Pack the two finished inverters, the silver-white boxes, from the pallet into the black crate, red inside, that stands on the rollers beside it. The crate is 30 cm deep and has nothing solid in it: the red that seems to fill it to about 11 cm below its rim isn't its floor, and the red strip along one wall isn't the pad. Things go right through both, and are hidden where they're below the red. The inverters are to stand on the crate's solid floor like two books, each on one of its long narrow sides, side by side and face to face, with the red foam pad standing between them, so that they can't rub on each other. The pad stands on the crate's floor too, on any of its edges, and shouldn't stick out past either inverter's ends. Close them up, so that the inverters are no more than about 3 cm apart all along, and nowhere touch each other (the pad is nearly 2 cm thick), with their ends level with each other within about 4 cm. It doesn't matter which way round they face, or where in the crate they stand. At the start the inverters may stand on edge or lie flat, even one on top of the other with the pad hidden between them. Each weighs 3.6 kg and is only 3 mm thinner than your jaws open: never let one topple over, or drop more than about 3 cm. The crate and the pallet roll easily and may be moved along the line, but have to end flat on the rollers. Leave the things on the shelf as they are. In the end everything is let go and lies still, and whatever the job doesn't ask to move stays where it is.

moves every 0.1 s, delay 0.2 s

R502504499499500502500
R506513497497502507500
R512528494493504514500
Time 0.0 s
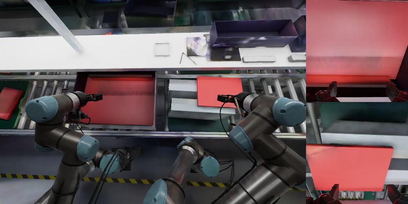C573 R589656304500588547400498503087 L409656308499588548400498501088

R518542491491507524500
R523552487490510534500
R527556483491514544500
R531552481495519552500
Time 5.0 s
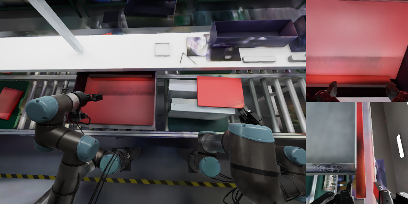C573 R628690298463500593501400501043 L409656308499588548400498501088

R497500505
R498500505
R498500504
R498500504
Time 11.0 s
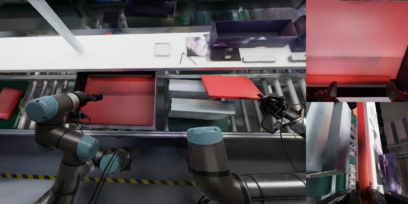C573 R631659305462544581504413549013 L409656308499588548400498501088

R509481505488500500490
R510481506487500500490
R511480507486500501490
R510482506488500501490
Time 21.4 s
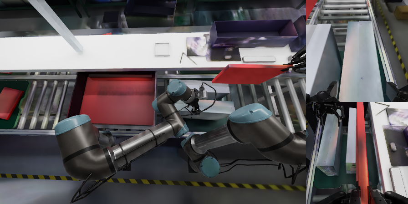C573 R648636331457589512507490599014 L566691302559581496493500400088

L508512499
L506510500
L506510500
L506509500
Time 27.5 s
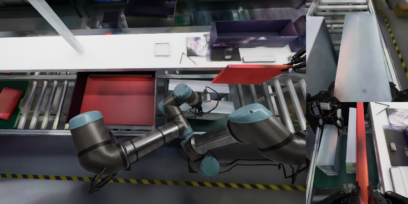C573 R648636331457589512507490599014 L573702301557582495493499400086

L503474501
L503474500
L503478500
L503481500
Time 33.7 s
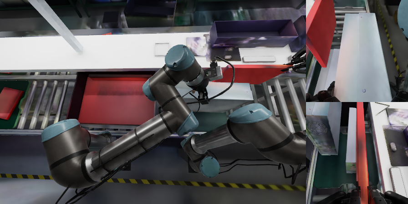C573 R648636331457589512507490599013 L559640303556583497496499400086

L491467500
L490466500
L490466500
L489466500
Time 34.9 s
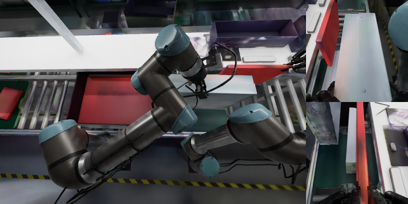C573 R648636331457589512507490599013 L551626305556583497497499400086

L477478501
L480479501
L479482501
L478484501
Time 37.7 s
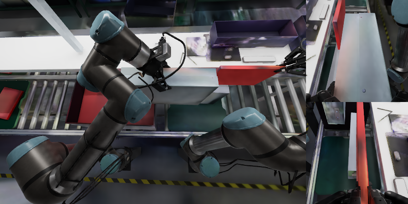C573 R638634329456589511507491599013 L512620311556583497497499400086

R479496496 L476493501
R478496495 L476493501
R478496495 L475493501
R478496495 L475493501
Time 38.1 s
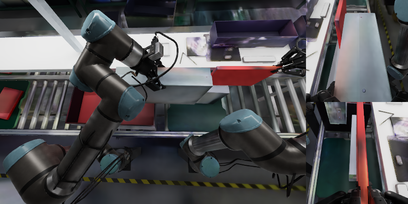C573 R633633328457589510506491599013 L506620312556583497497499400086

R478496495 L475493501
R479497495 L477493501
R479497496 L477493501
R479496496499500499490 L477493501
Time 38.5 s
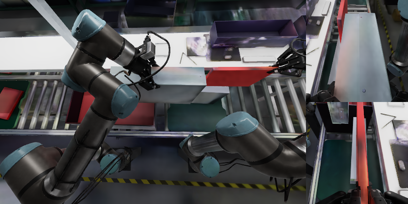C573 R628633327457590510506492599013 L501620312556583497497499400086

R478496496 L477493501
R478496495 L476493501
R478496495 L476493501
R478496495 L476493501
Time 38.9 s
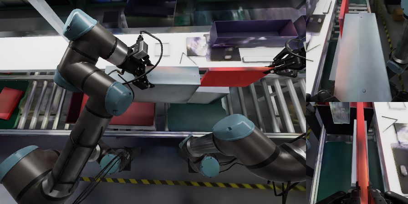C573 R623632326457590510506492600013 L495620313556583497497499400086

R478496495 L476493501
R479496495499499500490 L477493501
R479496496 L477492501
R478496496 L477492501
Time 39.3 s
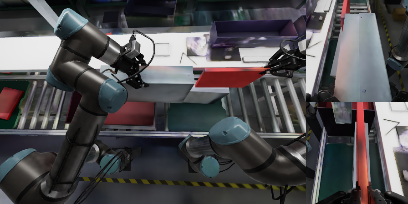C573 R618631325457590509506493600013 L489620314556583497497499400086

R478497495 L477491501
R477497495 L477492501
R477496495 L476492502
R477496495499500499490 L476492502
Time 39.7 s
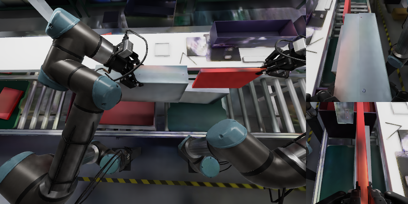C573 R613630324457590508505493600013 L484620315556583497497498400086

R477496495 L476492502
R479496496 L478492501
R479496495 L478493501
R479496495 L478493502
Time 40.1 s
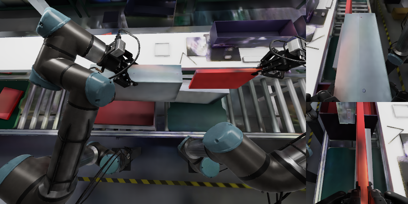C573 R607630323457590507505494600013 L477620316556583497497499400086

R479496495 L478493502
R478497495499499500490 L477494502
R478497496 L477494503
R478496496 L477494503
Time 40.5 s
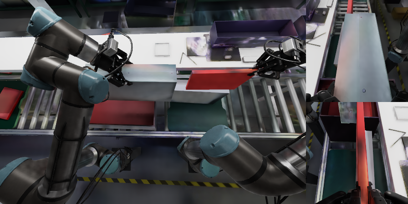C573 R602629322458590507505494600013 L472620316556582497497499400086

R477496495 L477494503
R479496495 L479494502
R479496495 L479494502
R478497495 L479494502
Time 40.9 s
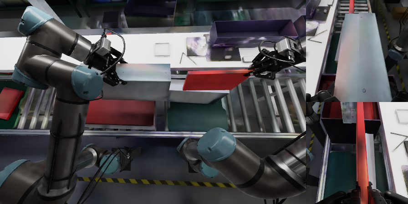C573 R597628321458590506504495600013 L466620317556582497497499400086

R478497495499500500490 L478494502
R478497495 L477494503
R478496495 L477494503
R477496495 L477494503
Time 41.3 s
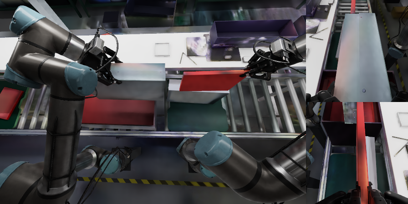C573 R591627320458590506504496600013 L460620318557582497497499400086

R477496495 L477495503
R479496496499499499490 L479495503
R479496496 L479495503
R480497496 L479495503
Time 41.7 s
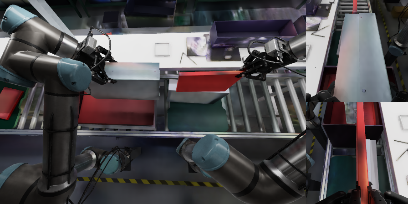C573 R587626319458590505504496600013 L455620319557582497497499400086

R480497495 L479494502
R481497495 L480494502
R482497496 L481494502
R484497497 L483494502
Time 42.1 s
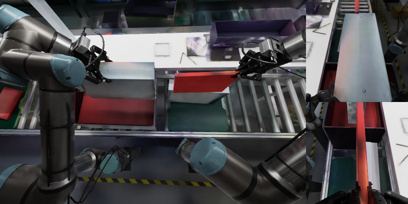C573 R582626318458591504503497600013 L449620320557582497497499400086

R485497497 L485495502
R486498497 L486495502
R488498497 L488495502
R489498498 L489495501
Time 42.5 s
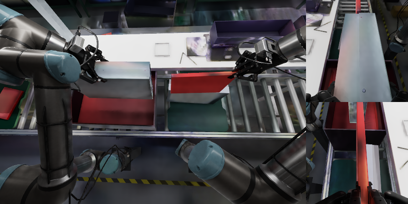C573 R578625317458591504503497600013 L445619320557582497497499400086

R490498498 L491495501
R491498498499500500490 L492495501
R492498498 L493495501
R493499498 L494495501
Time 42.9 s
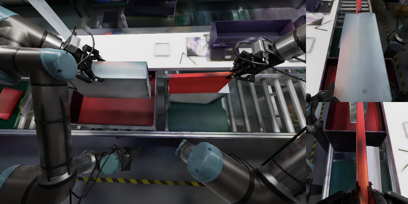C573 R575625316458591504503497600013 L441619321557582497497499400086

R493498498 L495495501
R494499499 L495495501
R495498499 L496495500
R495498499 L496495500
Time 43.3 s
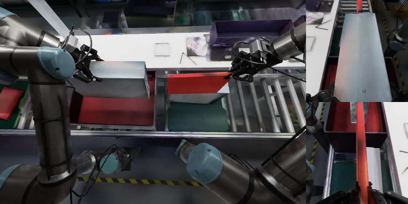C573 R574625316458591503503498600013 L439619321557582497497499400086

R495499499 L497495500
R495498499 L497495500
R496499499 L497495500
R496499499 L498495500
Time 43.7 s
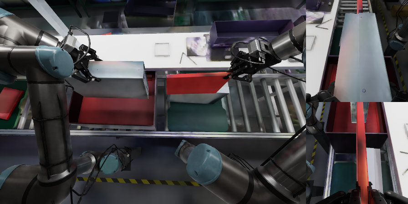C573 R573624316458591503503498600013 L438620321557582497497499400086

R496499499 L498495501
R496499499 L498495501
R496499499 L498495501
R496499499 L497495500
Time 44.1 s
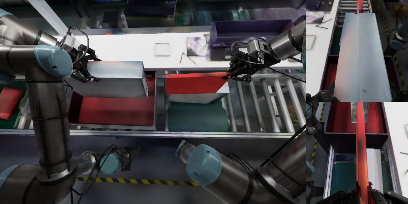C573 R572624316458591503503498600013 L437620321557582497497499400086

R496499499 L497495500
R496499499 L498495500
R497499499 L499495500
R498499499 L500494500
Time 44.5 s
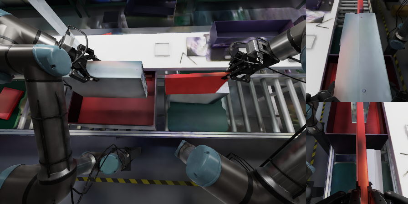C573 R571624316458591503503498600013 L436620322557582497497499400086

L501495500
L501495500
L501495500
L502495500
L502495500
L502495500
L502495500
L502495500
L502495500
L502495500
L502495500
L502501501
L502507502
L502512503
L502514502
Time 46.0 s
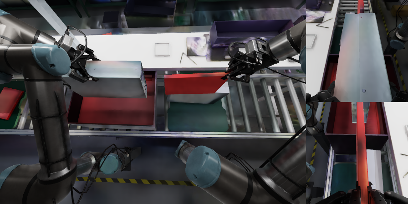C573 R570624315458591503503498600013 L435620322557582497497499400086

L502514502
L502516502
L502517503
L502518503
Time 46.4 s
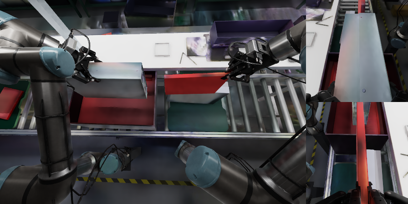C573 R570624315458591503503498600013 L435624323557582497497498400086

L502518504
L502519504
L501519504
L501515503
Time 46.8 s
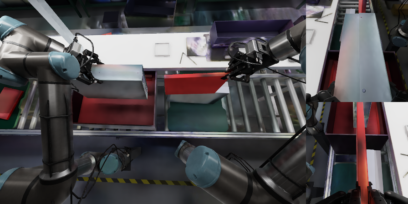C573 R570624315458591503503498600013 L436630324557582497497498400086

L501515503
L502515503
L502516503
L502517503
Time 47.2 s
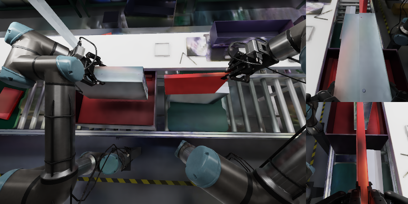C573 R570624315458591503503498600013 L435635325557582497497498400086

L502518503
L502518504
L502519504
L502518504
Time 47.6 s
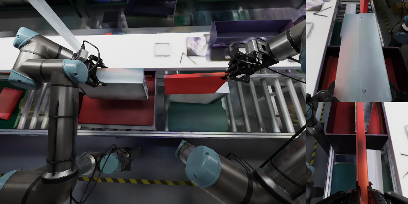C573 R570624315458591503503498600013 L435641326557582497497498400086

L502518504
L502518504
L502518504
L502519504
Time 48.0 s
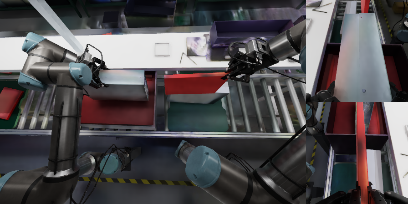C573 R570624315458591503503498600013 L436647327557582497497498400086

L502519504
L502519504
L502518504
L502518504
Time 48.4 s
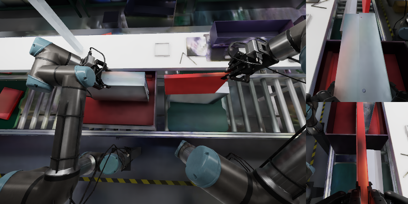C573 R570624315458591503503498600013 L436652328557582497497498400086

L502518504
L501518505
L501519505
L501519505
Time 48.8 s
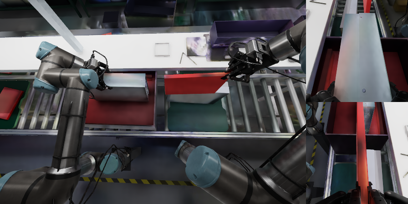C573 R570624315458591503503498600013 L436658328557582497497498400086

L502520505
L502520505
L502520506
L502520506
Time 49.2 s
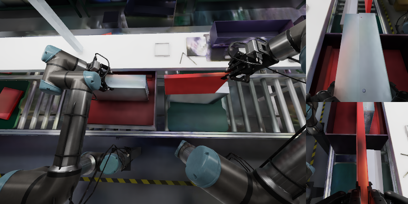C573 R570624315458591503503498600013 L436664329557582497497499400086

L502520506
L502520506
L502520505
L502520505
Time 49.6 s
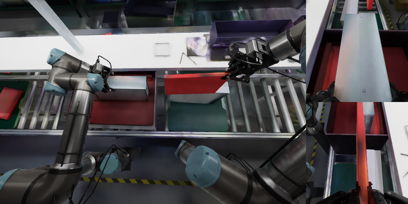C573 R570624315458591503503498600013 L436670330557582497497499400086

L502520505
L502520506
L502520506
L502519506
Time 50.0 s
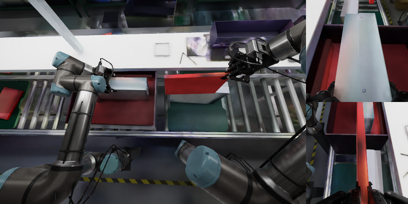C573 R570624315458591503503498600013 L436675331557582497497499400086

L502519506
L502520506
L502520506
L502520506
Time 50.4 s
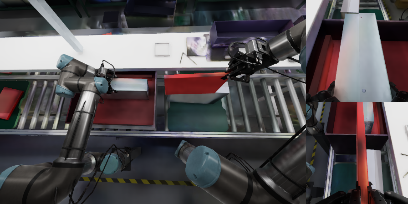C573 R570624315458591503503498600013 L436682332557582497497499400086

L502520506
L501520506
L501520506
L501516505
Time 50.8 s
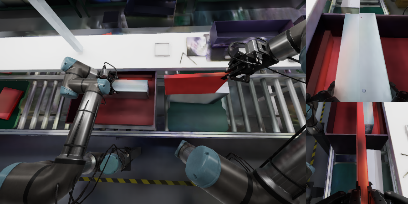C573 R570624315458591503503498600013 L436687333557582497497499400086

L502515505
L502514505
L502513506
L502513506
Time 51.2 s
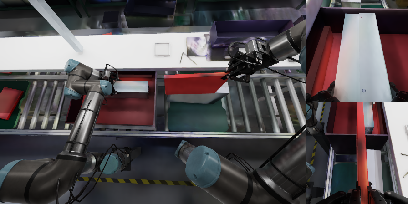C573 R570624315458591503503498600013 L436692334557582497497499400086

L502511506
L502508505
L502507504
L502506504
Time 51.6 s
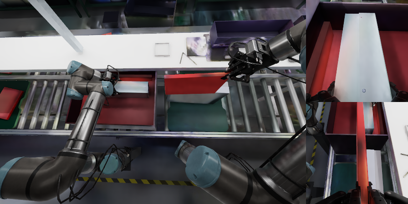C573 R570624315458591503503498600013 L436696335557582497497499400086

L502506504
L502505504
L502504504
L502504504
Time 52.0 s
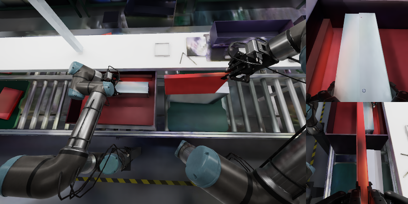C573 R570624315458591503503498600013 L436699336557582497497499400086

L502503503
L502503503
L502502502
L502501502
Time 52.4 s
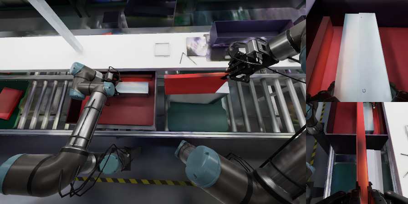C573 R570624315458591503503498600013 L436701336557582497497499400086

L502501502
L502500502
L502500502
L502500502
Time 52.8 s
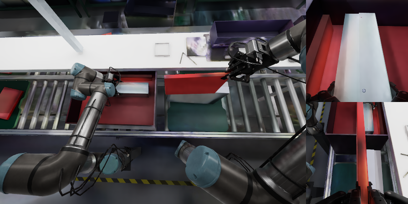C573 R570624315458591503503498600013 L436702336557582497497499400086

L502500502
L502500502
L502500502
L502500502
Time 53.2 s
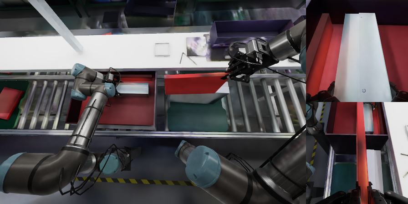C573 R570624315458591503503498600013 L436704336557582497497499400086

L502500502
L501500502
L501501501
hold
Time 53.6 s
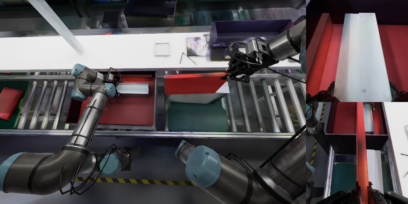C573 R570624315458591503503498600013 L436704336557582497497499400086

hold
hold
hold
L500501501500500500514
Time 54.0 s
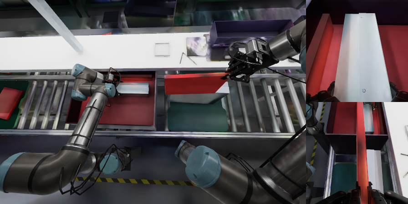C573 R570624315458591503503498600013 L436704337557582498497500400086

hold
hold
hold
hold
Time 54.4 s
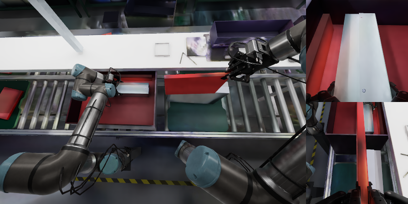C573 R570624315458591503503498600013 L436704337558582498497500400086

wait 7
L500495500
L501489500
L501483499
L501478499
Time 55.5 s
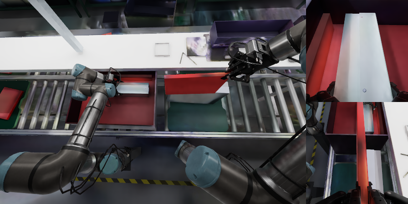C573 R570624315458591503503498600013 L436704337557582498497499400088

L500476497
L498475495
L497475493
L496476491
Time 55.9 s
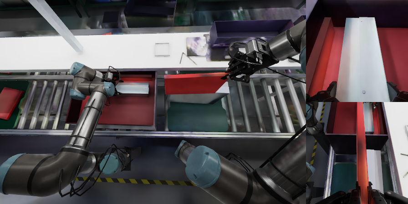C573 R570624315458591503503498600013 L436699337557582498497500400088

L496477491
L495477489
L495477489
L495477488
